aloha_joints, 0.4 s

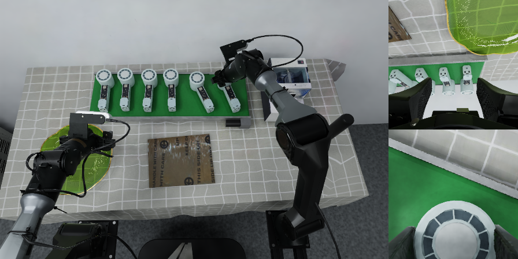R joints 14 123 -100 1 48 -5, 498 -143 95, 38 14 -91, 36 -93 1, 52. L joints -3 61 -35 -7 30 8, 275 265 161, 61 -7 -79, 13 99 1, 66. Camera -9 7 857, 38 -3 -92, -5 -100 1
[-0.052, 1.058, -0.609, -0.119, 0.532, 0.138, 0.66, 0.251, 2.146, -1.741, 0.017, 0.834, -0.088, 0.52]

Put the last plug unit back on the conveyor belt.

[-0.052, 1.058, -0.609, -0.119, 0.532, 0.138, 0.68, 0.239, 2.149, -1.715, 0.039, 0.775, -0.111, 0.38]
